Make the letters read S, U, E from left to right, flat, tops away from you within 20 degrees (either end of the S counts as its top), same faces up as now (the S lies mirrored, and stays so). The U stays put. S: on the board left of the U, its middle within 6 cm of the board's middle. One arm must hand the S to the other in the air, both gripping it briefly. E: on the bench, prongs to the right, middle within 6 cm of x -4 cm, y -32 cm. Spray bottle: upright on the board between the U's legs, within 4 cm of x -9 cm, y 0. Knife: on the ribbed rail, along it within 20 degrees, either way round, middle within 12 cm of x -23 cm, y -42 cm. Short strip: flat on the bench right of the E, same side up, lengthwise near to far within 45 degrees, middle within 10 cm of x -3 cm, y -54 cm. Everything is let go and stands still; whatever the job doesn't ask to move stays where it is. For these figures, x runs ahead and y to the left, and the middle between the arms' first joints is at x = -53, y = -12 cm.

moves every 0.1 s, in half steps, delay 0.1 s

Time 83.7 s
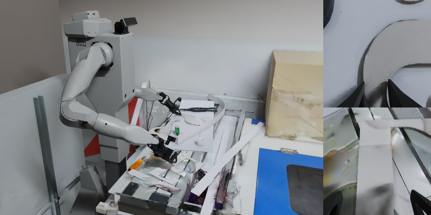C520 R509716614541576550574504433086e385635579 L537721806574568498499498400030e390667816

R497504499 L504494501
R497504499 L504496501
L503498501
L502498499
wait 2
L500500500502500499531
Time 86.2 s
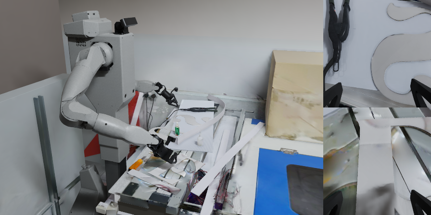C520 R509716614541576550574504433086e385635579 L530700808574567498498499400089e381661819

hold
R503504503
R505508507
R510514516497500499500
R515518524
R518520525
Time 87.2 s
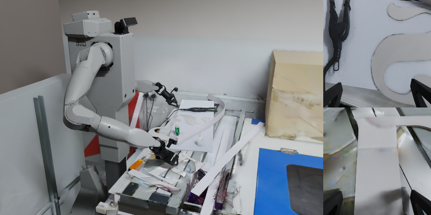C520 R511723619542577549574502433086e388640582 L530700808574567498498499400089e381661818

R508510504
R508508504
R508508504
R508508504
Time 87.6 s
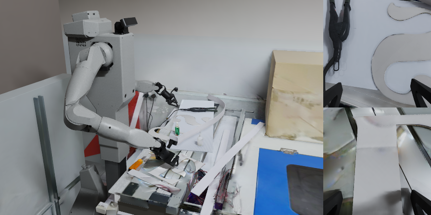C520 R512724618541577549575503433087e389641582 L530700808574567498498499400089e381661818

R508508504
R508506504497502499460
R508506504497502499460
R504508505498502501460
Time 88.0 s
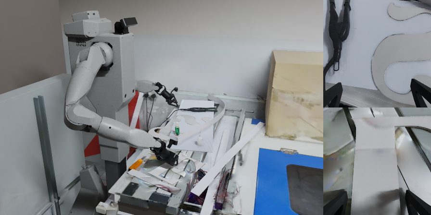C520 R512724619542576550575502434067e389641582 L530700808574567498498499400089e381661818

R504506499497502499460
R504504499497502499460
R504506499497502499460
R504496499
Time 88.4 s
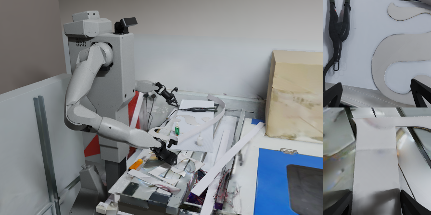C520 R512724619541576550575503434060e389641583 L530700808574567498498499400089e381661818

R504488499
R502470499
R499456498
R499456498
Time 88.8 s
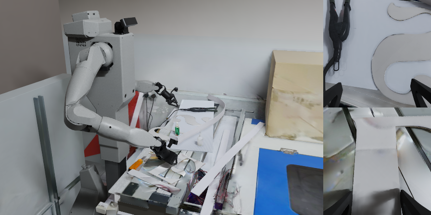C520 R512723620541577548574502433060e389641582 L530700808574567498498499400089e381661818

R504460492
R504474492
R504482499
R504486499
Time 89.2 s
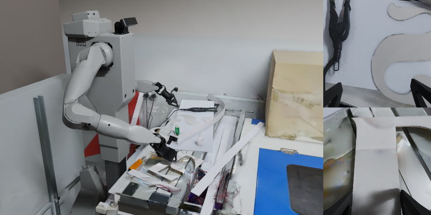C520 R512719619541578548574502433060e388639581 L530700808574567498498499400089e381661818

R504486499
R504486499
R503488497
R503490497
R503494497
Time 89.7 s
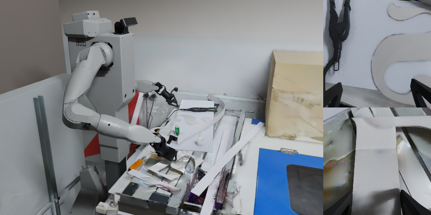C520 R512718619541577548574502433060e388638581 L530700808574567498498499400089e381661818

R502496499
hold
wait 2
R502500506500506500490
R505498509500510500490
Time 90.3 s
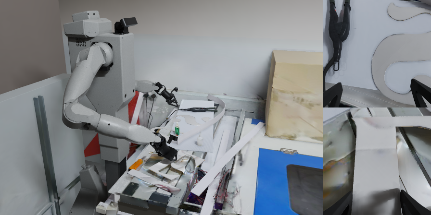C520 R512717619542577548574502432060e387638581 L530700808574567498498499400089e381661818

R508500521502522499490
R507504530503530501490
R502508540503532503490
R503510550503534503490
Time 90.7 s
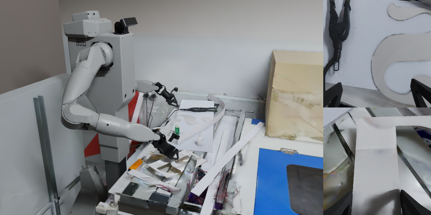C520 R515715620550577539560501420060e385640582 L530700808574567498498499400089e381661818

R509508548503536501490
R507506549503534501490
R505508549505534502490
R505510549505536502490
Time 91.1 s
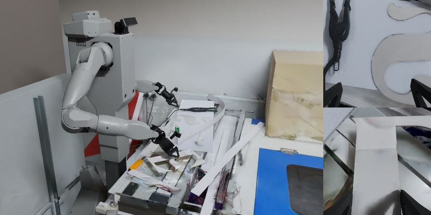C520 R518715626559577524537501407060e383649589 L530700808574567498498499400089e381661818

R506512547504536501490
R505516549505536502490
R502520546505536502490
R505518543504536501490e501556572
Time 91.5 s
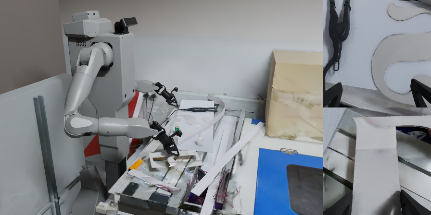C520 R521715631563577508510502401060e382660601 L530700808574567498498499400089e381661818

R505518543504536501490e505550571
R509512537504534501490
R510510528504534499490
R509514535504530499490
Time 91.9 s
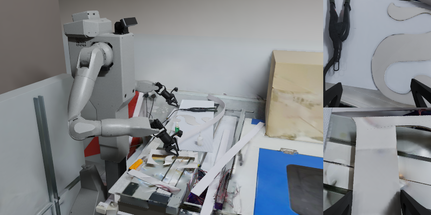C520 R522718635563577492484502401060e383670615 L530700808574567498498499400089e381661818

R501518532504520501490e509526548
R500518523504514501490e507512525
R502514506500510500490
R505512496498512501490
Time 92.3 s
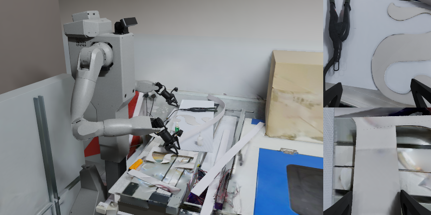C520 R522720641561578486472505404060e384676625 L530700808574567498498499400089e381661818

R503512503500506500490
R502512510
R500508506
R499506503
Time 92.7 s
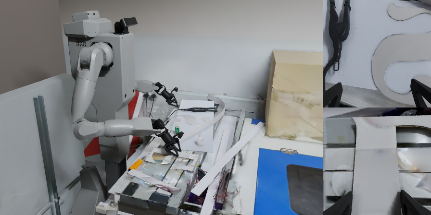C520 R523722640560578483468505406060e385676627 L530700808574567498498499400089e381661818

R499504503
hold
hold
hold
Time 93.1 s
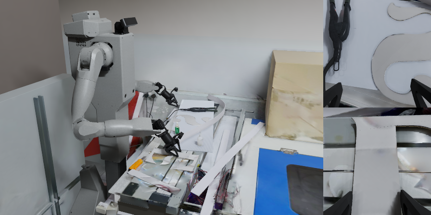C520 R523722640560578483467505406060e385676627 L530700808574567498498499400089e381661818

hold
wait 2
R500500500500500500521
R500500500500500500521
R500500500500500500519
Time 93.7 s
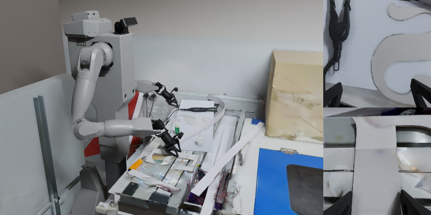C520 R523723640560578483467504406069e385677627 L530700808574567498498499400089e381661818

hold
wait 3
R498496501
R496490501
R491474503499500498500
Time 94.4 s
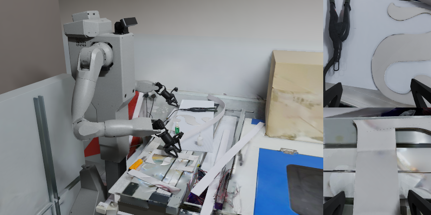C520 R523722640561577483467504406079e384676627 L530700808574567498498499400089e381661818

R483462506
R472446510497500491505
R465434509494502483505
R458434509492502479507e436494511
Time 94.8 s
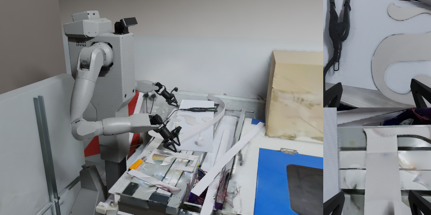C520 R521712643565574482468505406082e380676627 L530700808574567498498499400089e381661818

R456438508491500480505e434496518
R466456510495500485505
R476472515499500492500
R488488507
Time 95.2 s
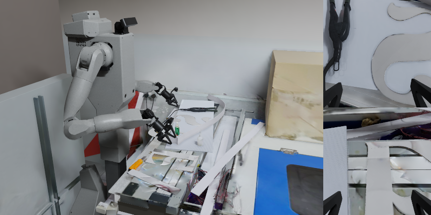C520 R514700644574564478467505406089e370675629 L530700808574567498498499400089e381661818

R495496498e490502512
R498500494e493504511
R497502497
hold
